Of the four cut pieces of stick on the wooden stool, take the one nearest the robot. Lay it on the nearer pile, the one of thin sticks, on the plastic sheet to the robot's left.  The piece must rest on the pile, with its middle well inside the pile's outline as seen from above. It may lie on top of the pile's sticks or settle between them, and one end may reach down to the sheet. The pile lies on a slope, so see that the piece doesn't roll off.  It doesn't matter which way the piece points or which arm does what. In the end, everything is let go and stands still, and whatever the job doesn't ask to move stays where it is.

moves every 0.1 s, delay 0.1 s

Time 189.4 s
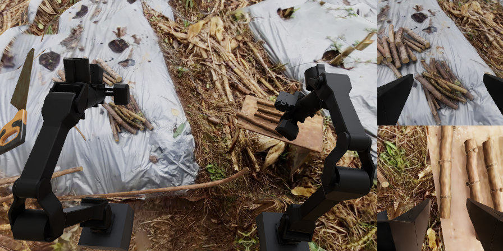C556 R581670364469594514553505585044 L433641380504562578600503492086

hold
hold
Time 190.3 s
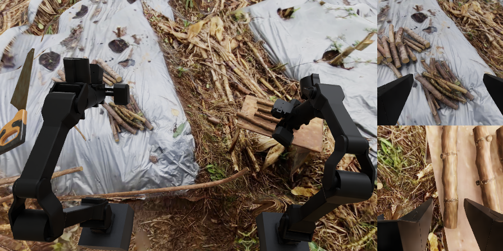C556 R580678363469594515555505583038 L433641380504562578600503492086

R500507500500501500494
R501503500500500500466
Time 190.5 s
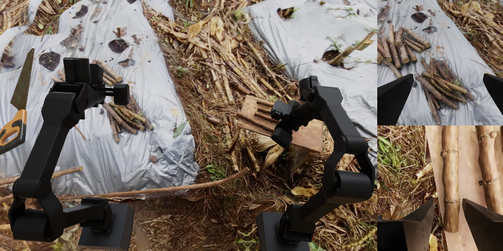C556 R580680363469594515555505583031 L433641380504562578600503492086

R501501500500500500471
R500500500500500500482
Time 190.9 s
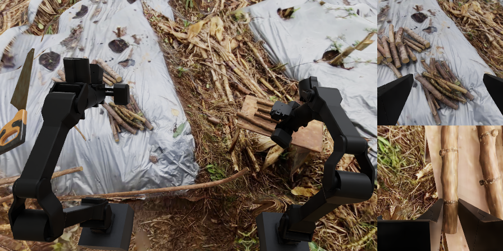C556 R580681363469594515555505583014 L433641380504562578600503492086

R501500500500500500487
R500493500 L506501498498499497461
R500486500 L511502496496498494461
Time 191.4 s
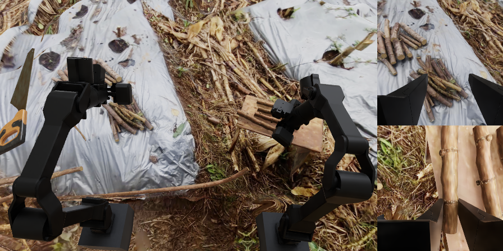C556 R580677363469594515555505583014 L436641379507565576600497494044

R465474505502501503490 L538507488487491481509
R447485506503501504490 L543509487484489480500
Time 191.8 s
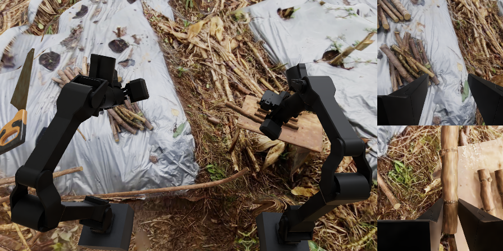C556 R564668364465592518556505583014 L452644374515575565595472511048

R431502503503501504490 L545511488483485484500
R431504502504501505490 L545512488482484486500
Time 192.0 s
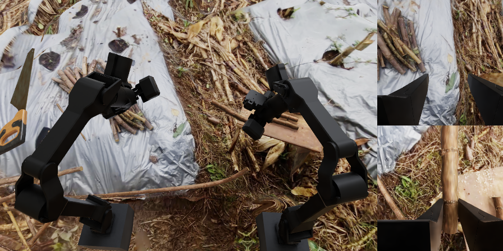C556 R550669365463591520557504582014 L462646372518580558589462524048

R431505500504502505490 L545513490482483488500
R431506498503502505490 L545514491483483489500
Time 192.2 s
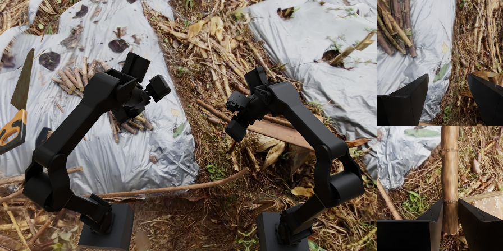C556 R536670365461589523557504582014 L471649370519584550582458539048

R440506496502501504490 L540514495485484492500
R448505496502501503490 L534514497487486494500
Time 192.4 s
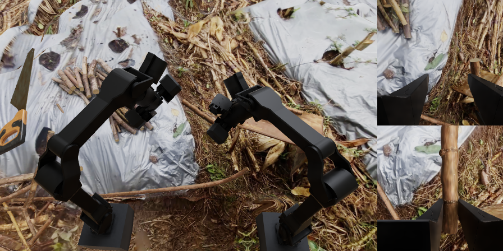C556 R522671363459587525558504581014 L480652369520588543573458554048

R464502497502501502490 L524511499491490497500
R474501498 L517509500494493498500
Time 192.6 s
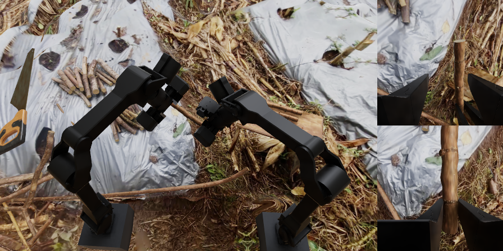C556 R513672362457586527558504581014 L486654368519591537566460563048

R488501500 L509504501497497499500
R497500500 L503502501
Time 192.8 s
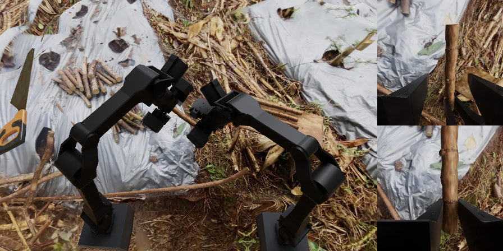C556 R509673362457586527559504581014 L489656368518592535563462567048

hold
hold
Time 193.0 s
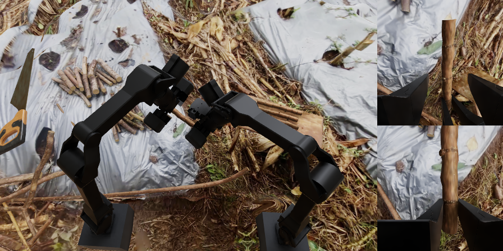C556 R508673361457586527558504581014 L489656369518592534563462568048

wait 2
L502505503500500500494
L504512506500500500494
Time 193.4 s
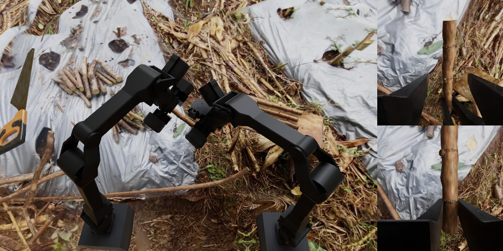C556 R508673362457586527559504581014 L489657369518592534563462568046

L506520508
L507524510
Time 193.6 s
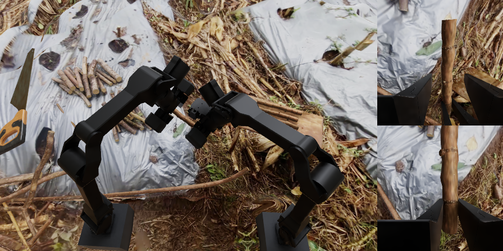C556 R508673362457586527559504581014 L490659370518592535563462568041

L505521509
L504517506
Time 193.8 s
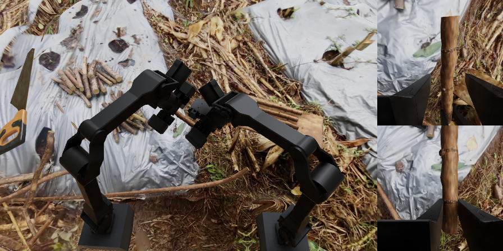C556 R508673362457586527559504581014 L491664372518592534563462568042

L502511504500500499490
L502508502500500499490
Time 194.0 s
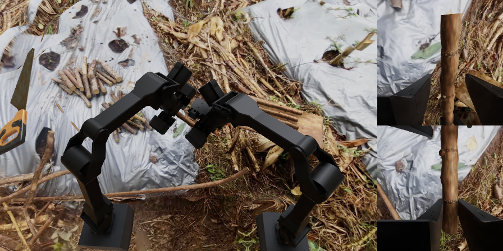C556 R508673362457586527559504581014 L492667373518592535563462568038

L501503501500500500466
L500500500500500500471
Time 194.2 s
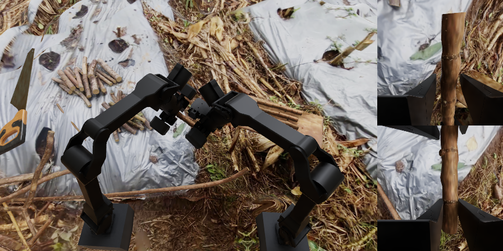C556 R508673362457586527559504581014 L492668374519592535562462568024

L500499500500500500481
L500500500500500500485
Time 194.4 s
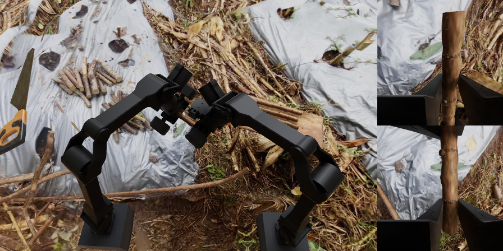C556 R508673362457586528559503581014 L492668374519592534562462568016

L500500500500500500485
L500500500500500500485
R500499500501500501540
R500499500501500501540
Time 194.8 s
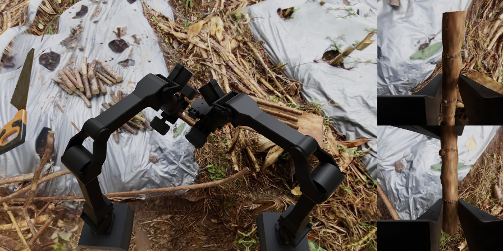C556 R508673362457586528559503581016 L492668374519592534562462568016

R502497499500501500536 L493499505500500501490
R503495498500502500515 L486498509500500502490
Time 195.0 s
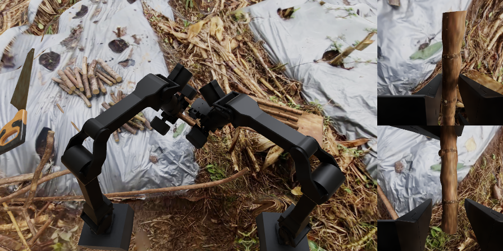C556 R508672362457586528559503581048 L492668374519592534562462568016

R507491497501503500500 L471498515500498504490
R509488496501503501500 L460500519500498506490
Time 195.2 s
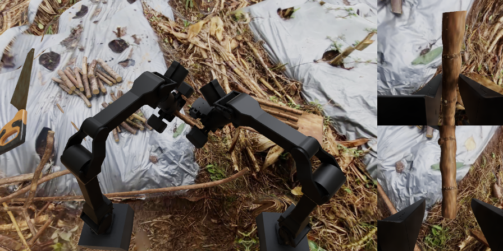C556 R509671361457586529560503580056 L488668376517592534563463568016

R514487495501504501500 L446503522500497508490
R517488496501505501500 L439504523500497509490
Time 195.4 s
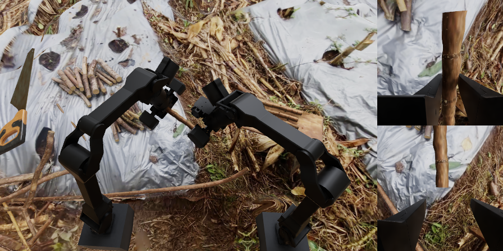C556 R511669360457585530562503579055 L479668380513593534563466570016

R519490496501505501500 L436508522500497509490
R519491497501505501500 L437510520500497508490
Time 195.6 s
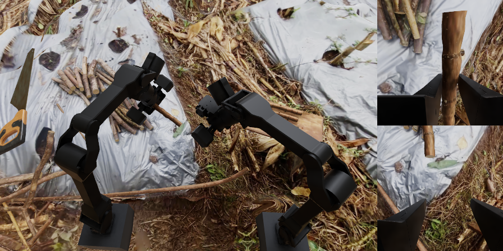C556 R515666360458585532564503576055 L466669384507594534564470571016

R520493497501505501500 L437513519500497509490
R520494497501504501500 L437514519501497509490
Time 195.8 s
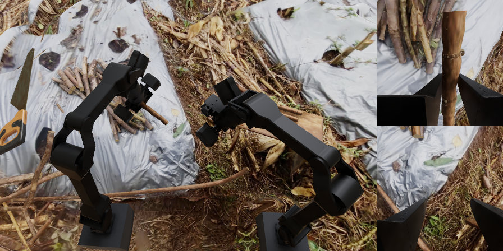C556 R519664359458584534567503574055 L454671387501594534564473572016

R521496497501504501500 L443517517500497508490
R521496498501505501500 L451518514500498507490
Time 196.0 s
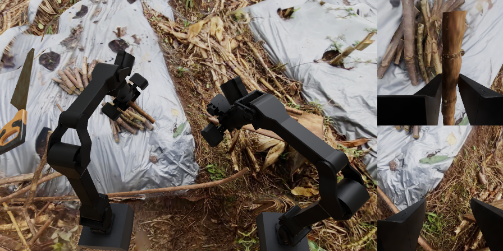C556 R523663359459584536570503572055 L441674391495594534564477573016

R519497498501504501500 L464518510500498505490
R516498498501504501500 L473518508500498504490
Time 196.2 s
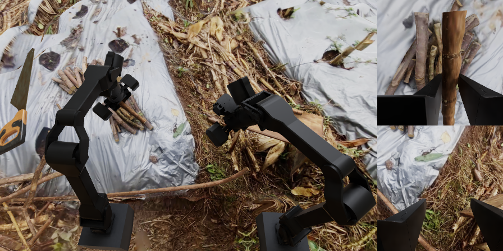C556 R527663359460584538572503569055 L432677393490594534564479574016

R512498499 L485515505500499503490
R509499499 L492511503
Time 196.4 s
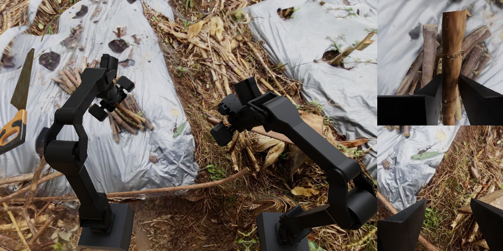C556 R530662358461583539574503567055 L427681394488593534563481575016

R505499500 L497506501
L499502500
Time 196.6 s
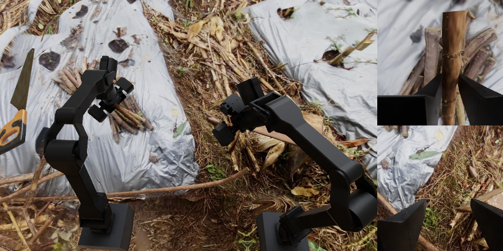C556 R532662358461583539574503567055 L426683395487593534563481575016

hold
hold
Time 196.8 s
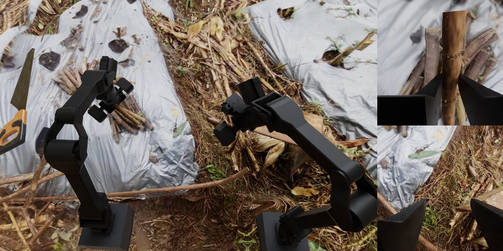C556 R532662358461583539574503567055 L426683395487593534563481575016

L500504499
L499508499
L498510499500500501490
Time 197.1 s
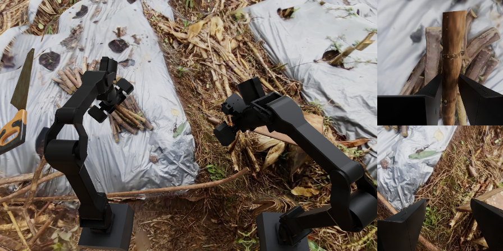C556 R532662358461583539574503567055 L426684394487593534563481575016

L499510500
L499510499
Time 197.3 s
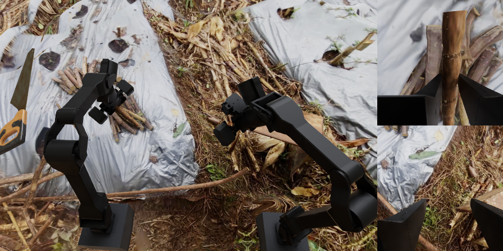C556 R532662358461583539574503567055 L426686394487593534563481575016

L499508499
L500506500
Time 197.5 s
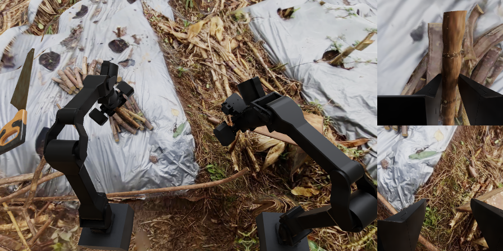C556 R532662358461583539574503567055 L425687394487593534563482575016

L500503500
L501501501499500500514
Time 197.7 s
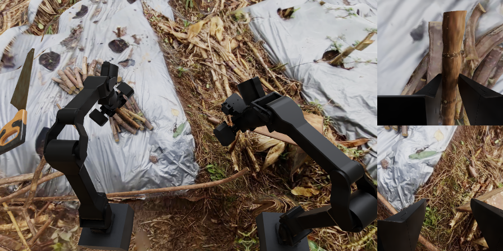C556 R532662358461583539574503567055 L425688394486593534563482575016

L502500503499500500510
L502499502500500500509
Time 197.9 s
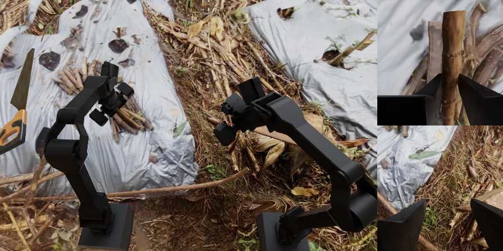C556 R532662358461583539574503567055 L426688395487593534564482575022

hold
hold
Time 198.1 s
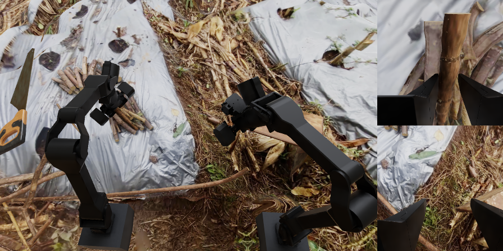C556 R532662358461583539574503567055 L426688395486593534564482575024

hold
L500496501
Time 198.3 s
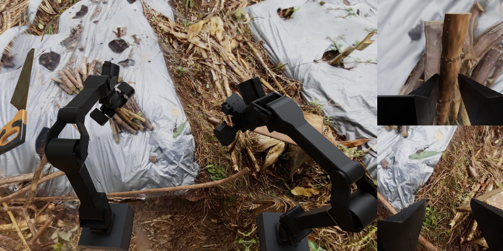C556 R532662358461583539574503567055 L426688395486593534563482575024

L500491501
L500482500500500500506
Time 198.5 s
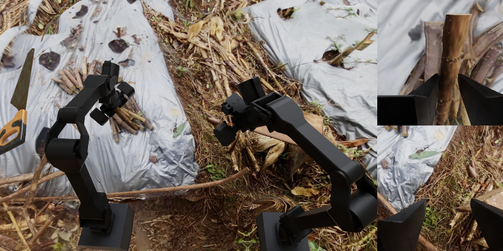C556 R532662358461583539574503567055 L426687395486593534564482575024

L500476498500500500506
L502470495500500500517
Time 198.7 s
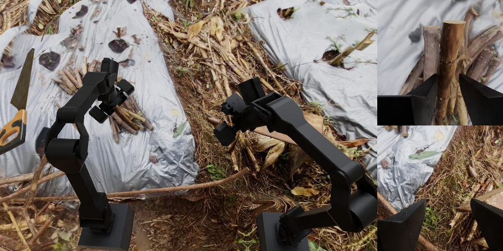C556 R532662358461583539574503567055 L426683395486593534564482575028

L503467491500500500514
L503472490500500500514
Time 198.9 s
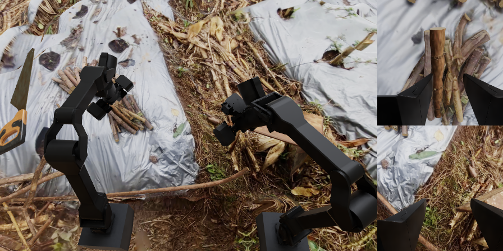C556 R532662358461583539574503567055 L427677394487593534564482575041

L502479490500499500506
L502490494500499500505
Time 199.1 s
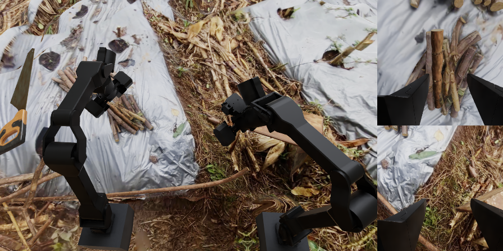C556 R532662358461583539574503567055 L427672392487593534564482575049

L501497498
hold
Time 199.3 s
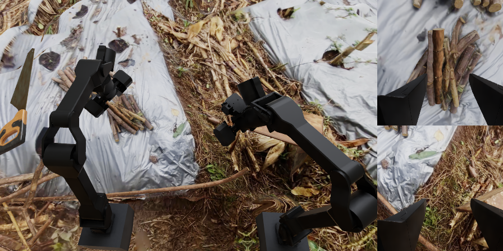C556 R532662358461583539574503567055 L428670391487593534563482575051

hold
hold
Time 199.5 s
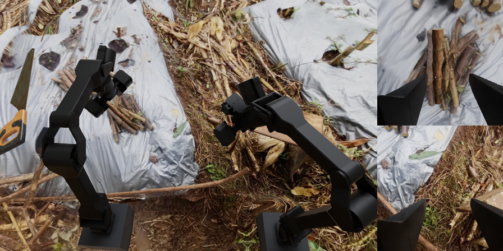C556 R532662358461583539574503567055 L428670391487593534563481575051

hold
hold
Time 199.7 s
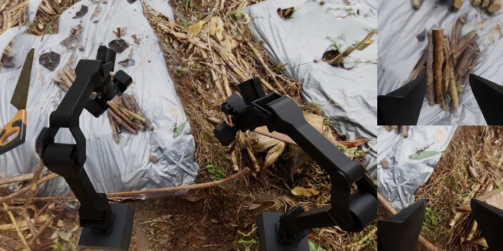C556 R532662358461583539574503567055 L428670391486593534563482575051

hold
hold
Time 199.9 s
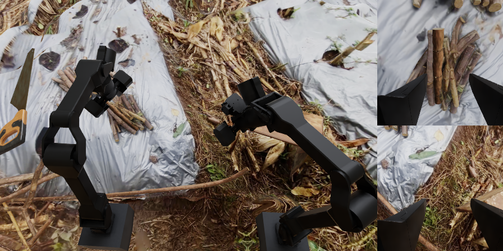C556 R532662358461583539574503567055 L428670391486593534563482575051

hold
hold
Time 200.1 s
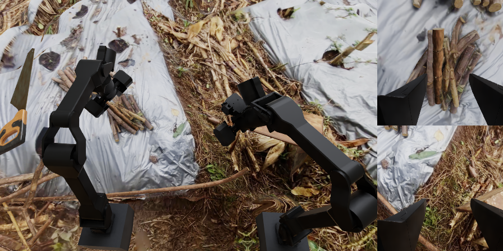C556 R532662358461583539574503567055 L428670391486593534563482575051

hold
hold
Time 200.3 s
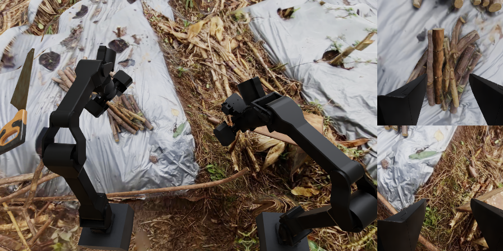C556 R532662358461583539574503567055 L428670391486593534563482575051

hold
hold
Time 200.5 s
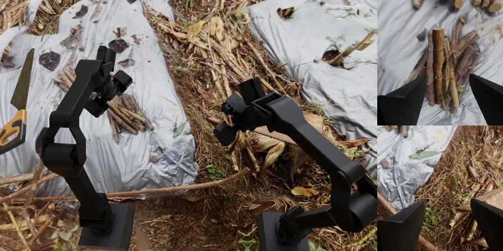C556 R532662358461583539574503567055 L428670391486593534563482575051

done
